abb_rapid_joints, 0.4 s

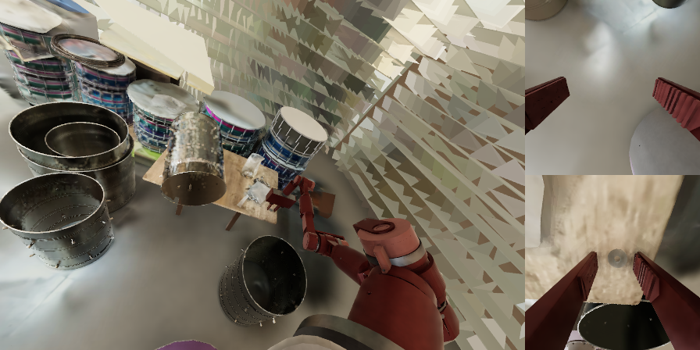R joints 146 -52 -52 -43 13 86 -7, 454 -825 18, 0 1 -100, -70 -71 0, 40. L joints 74 91 -77 -83 9 46 -16, 375 380 -107, 35 -3 -94, -1 -100 3, 92. Base. Head -48 55. Camera 280 -36 854, 32 -70 -63, -61 -67 43
T_ROB_R: MoveAbsJ [146.3,-51.6,-52.1,-43.4,13.3,85.5,-7.2], vmax, fine, tool0;
T_ROB_R: g_MoveTo 39.5;
T_ROB_L: MoveAbsJ [73.7,90.6,-77.4,-83.3,9.2,45.5,-16.1], vmax, fine, tool0;
T_ROB_L: g_MoveTo 92.0;
Set_base [0.0,0.0,0.0];
Set_head [-47.9,54.9];

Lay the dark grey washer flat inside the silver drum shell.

T_ROB_R: MoveAbsJ [146.5,-51.5,-52.1,-42.4,13.2,84.8,-7.4], vmax, fine, tool0;
T_ROB_R: g_MoveTo 40.5;
Set_head [-47.8,54.9];
